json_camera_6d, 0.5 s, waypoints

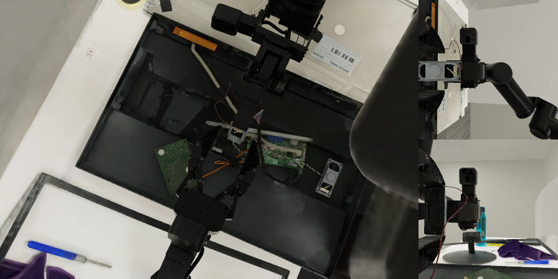R 47 -13 840, -42 86 -27, -6 27 96, 70. L 41 1 837, 42 -87 27, 91 41 -8, 53. Camera 980, 0 -18 -98
{"right": {"position": [0.047, -0.013, 0.840], "rotation": [-0.903, -0.425, 0.061, -0.062, 0.270, 0.961], "gripper": 0.070}, "left": {"position": [0.041, 0.001, 0.837], "rotation": [0.040, -0.276, -0.960, 0.907, 0.413, -0.081], "gripper": 0.053}}

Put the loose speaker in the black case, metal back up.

{"right": {"position": [0.047, -0.013, 0.840], "rotation": [-0.903, -0.425, 0.062, -0.062, 0.271, 0.961], "gripper": 0.029}, "left": {"position": [0.045, -0.008, 0.840], "rotation": [0.040, -0.275, -0.961, 0.906, 0.416, -0.081], "gripper": 0.012}}
